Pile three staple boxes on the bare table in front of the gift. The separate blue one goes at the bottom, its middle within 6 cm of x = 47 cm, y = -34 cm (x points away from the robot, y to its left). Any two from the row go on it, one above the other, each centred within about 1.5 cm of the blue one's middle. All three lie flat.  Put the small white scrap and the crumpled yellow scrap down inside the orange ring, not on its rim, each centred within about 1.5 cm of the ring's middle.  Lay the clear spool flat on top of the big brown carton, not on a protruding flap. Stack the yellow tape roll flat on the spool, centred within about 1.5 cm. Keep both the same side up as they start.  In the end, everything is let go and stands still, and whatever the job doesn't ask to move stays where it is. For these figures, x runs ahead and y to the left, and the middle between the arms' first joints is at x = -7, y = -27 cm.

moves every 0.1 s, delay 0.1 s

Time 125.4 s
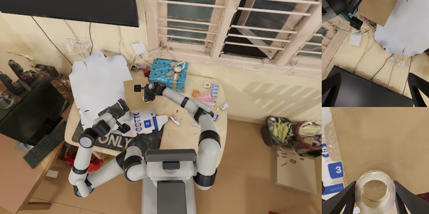C562 R466772412457590500500500600049e550720354 L441701360497563578416540464089e404731271

R489506502
R494508500
R498509500
R498510499
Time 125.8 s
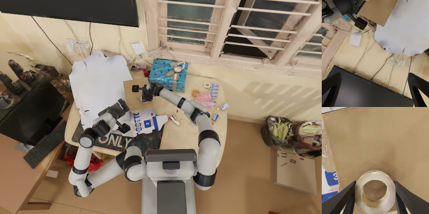C562 R463775413457590501502500600049e546721354 L441701360497563578416540464089e404731271

R498510499
R497510499
R497510499
R497507498
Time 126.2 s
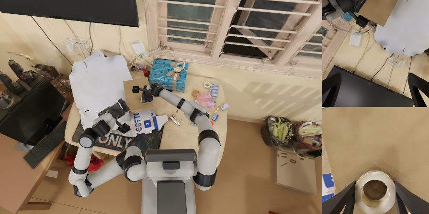C562 R463778414457590501503500600049e546722354 L441701360497563578416540464089e404731271

R498504498
R498503498
R498503498
R498503498
R498502498
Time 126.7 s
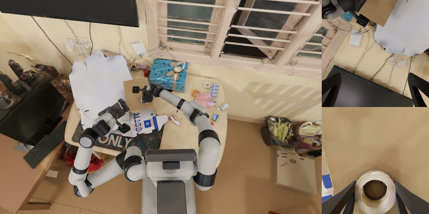C562 R463779414456590501503500600049e545723354 L441701360497563578416540464089e404731271

R499502499
hold
hold
hold
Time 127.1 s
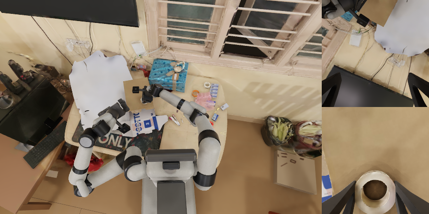C562 R462779414456590501502500600049e545723354 L441701360497563578416540464089e404731271

hold
R500500499500500500527
R500500500500500500527
R500500500500500500520
hold
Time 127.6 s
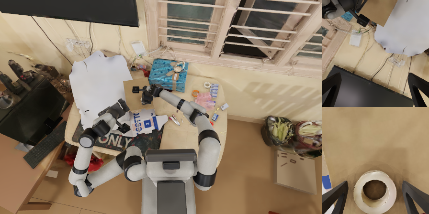C562 R462779414456590501502500600073e545723354 L441701360497563578416540464089e404731271

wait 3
R499497500
R499495501
R498491502
R498487502
R500482501
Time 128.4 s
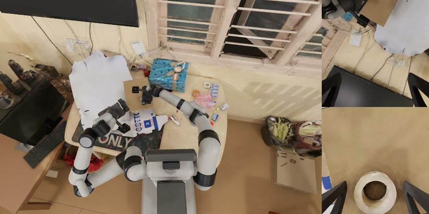C562 R462778414456590501502500600075e545723354 L441701360497563578416540464089e404731271

R500478500
R508474495
R518473492
R529483488500499500500
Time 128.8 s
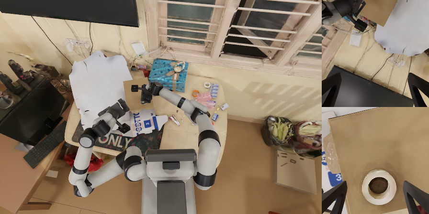C562 R463771412456590501501500600075e548720354 L441701360497563578416540464089e404731271

R535492485
R536496483
R535500482499500499500
R534504481
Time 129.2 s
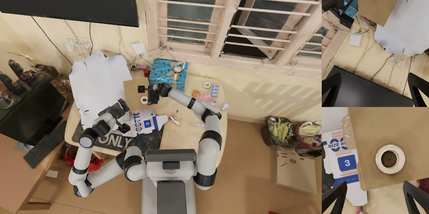C562 R474766406455589500500499600075e562719352 L441701360497563578416540464089e404731271

R535505481500499499500
R524504487
R524504487
R526504483500499500500
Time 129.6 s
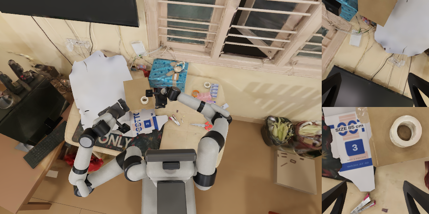C562 R486768399456590500499500600075e574719347 L441701360497563578416540464089e404731271

R532506480
R525506490
R523505488500499500500
R524505484
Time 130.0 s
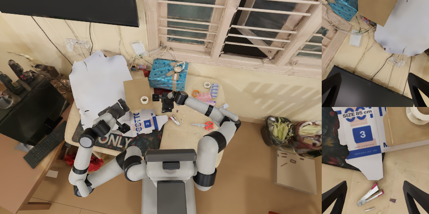C562 R496770393457590499497500600075e584719341 L441701360497563578416540464089e404731271

R532508481
R524507490499500500500
R523505490
R525505486
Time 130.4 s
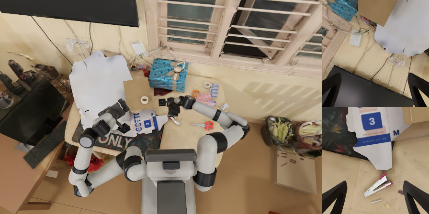C562 R505773387457590497495501600075e593718333 L441701360497563578416540464089e404731271

R533510481500499499500
R523508489
R522506489
R523507485
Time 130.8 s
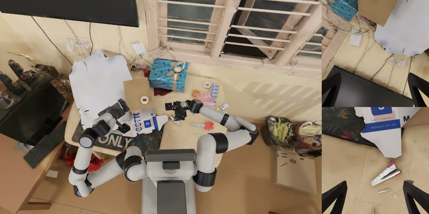C562 R515777381457590497493501600075e600714325 L441701360497563578416540464089e404731271

R532511482500499500500e517475474
R524507490e510477483
R523506489
R527506490
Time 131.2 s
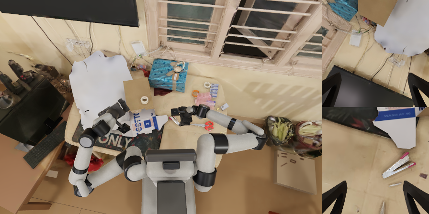C562 R523781374456590495491501600075e605708318 L441701360497563578416540464089e404731271

R534511483500500499500
R521509485
R521509486500499499500e502481487
R523508485e501477484
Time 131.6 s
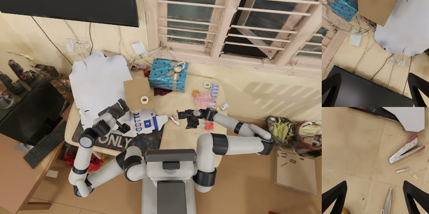C562 R533784369456590495490501600075e608702310 L441701360497563578416540464089e404731271

R535510485501500498500
R528504497502500498500
R524506492
R526511485
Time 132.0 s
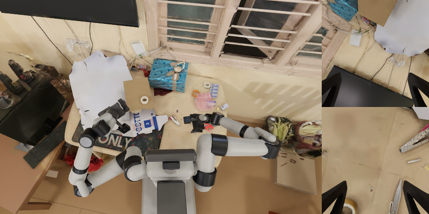C562 R542787364456590495488500599075e609695305 L441701360497563578416540464089e404731271

R534516480499500499500
R525511488
R523510489500500499500
R524512486501498499500
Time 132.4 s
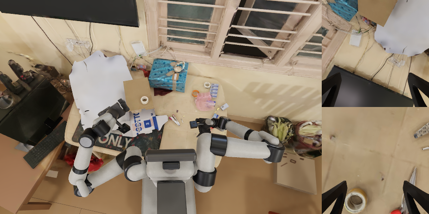C562 R551791359456589494487500599075e609691300 L441701360497563578416540464089e404731271

R533518481
R523512487
R517511491
R515511492501499500500
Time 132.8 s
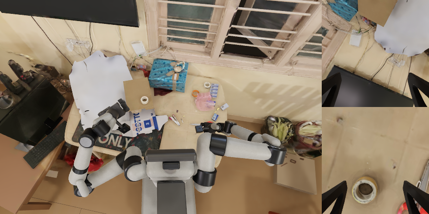C562 R560797353457590494486500599075e609690298 L441701360497563578416540464089e404731271

R518514489
R515511491
R510507495
R507507497
